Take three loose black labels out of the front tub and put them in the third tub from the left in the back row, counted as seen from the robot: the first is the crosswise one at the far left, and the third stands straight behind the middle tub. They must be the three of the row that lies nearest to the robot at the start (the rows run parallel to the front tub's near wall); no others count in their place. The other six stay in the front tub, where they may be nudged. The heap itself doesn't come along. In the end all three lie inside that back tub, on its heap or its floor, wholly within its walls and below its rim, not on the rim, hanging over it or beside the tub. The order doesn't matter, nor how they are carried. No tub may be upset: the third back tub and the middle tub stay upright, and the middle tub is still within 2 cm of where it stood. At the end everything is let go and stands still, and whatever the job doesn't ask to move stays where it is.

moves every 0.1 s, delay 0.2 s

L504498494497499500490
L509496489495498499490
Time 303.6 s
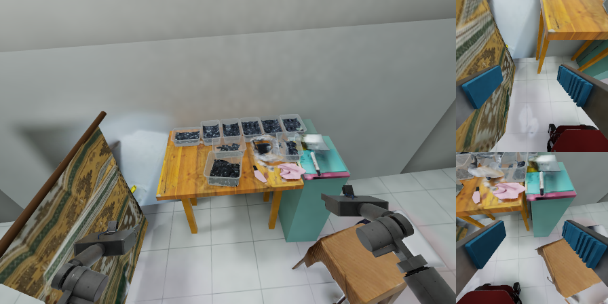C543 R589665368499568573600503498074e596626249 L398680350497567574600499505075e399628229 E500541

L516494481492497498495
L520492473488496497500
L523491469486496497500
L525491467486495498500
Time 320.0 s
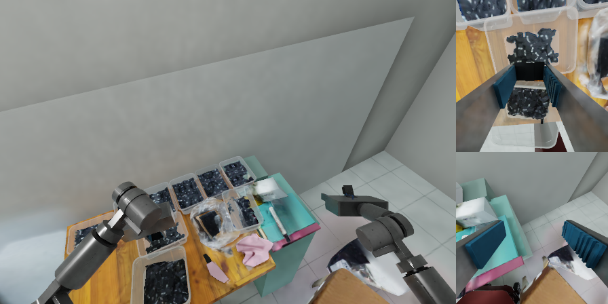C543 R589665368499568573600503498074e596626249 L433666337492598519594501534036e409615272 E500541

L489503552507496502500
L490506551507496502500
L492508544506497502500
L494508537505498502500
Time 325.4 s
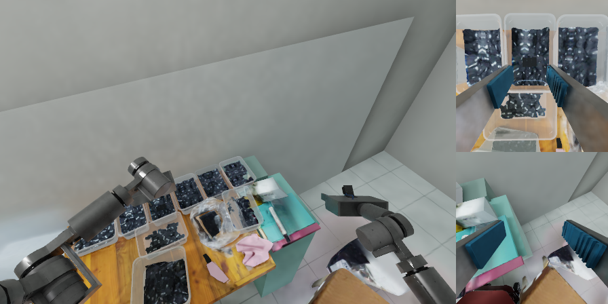C543 R589665368499568573600503498074e596626249 L426665369484593534590500543045e408601287 E500541

done
